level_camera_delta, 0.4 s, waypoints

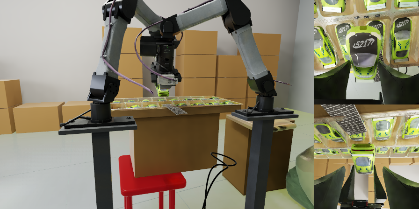R 29 65 847, -3 90 43, -100 1 -8, 68. L 23 72 927, -4 94 34, 99 0 13, 50. Camera 181, 0 18 98, 100 0 0

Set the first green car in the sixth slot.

R500520532499498500501 L500500500500500500476
